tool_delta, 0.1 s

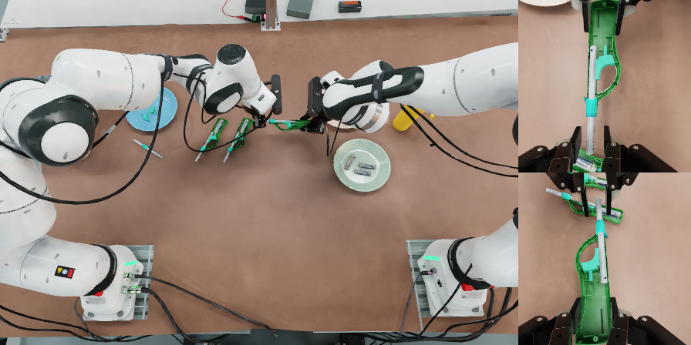R 136 966 510, -52 85 4, 6 0 100, 37. L -9 954 517, 21 98 1, 3 1 -100, 30. Camera 1050, -2 95 32, 100 2 0

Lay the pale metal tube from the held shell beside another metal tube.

R500500501500500500463 L502499503500501500501
